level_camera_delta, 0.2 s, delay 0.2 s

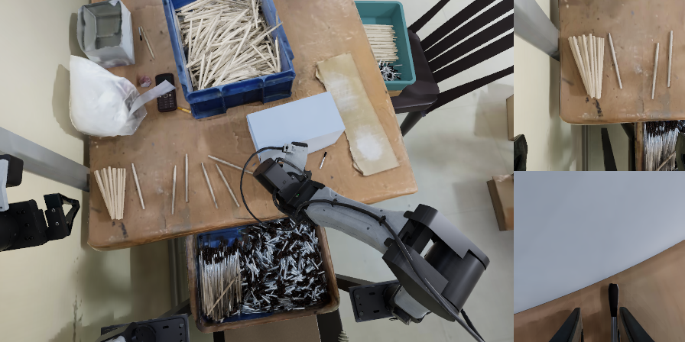R 87 746 237, 6 76 65, 99 2 -12, 24. L -362 465 74, -6 89 44, 99 -1 15, 98. Camera 760, 0 96 29, 100 0 0

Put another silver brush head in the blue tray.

R507512490495499497482 L500500500500500500500
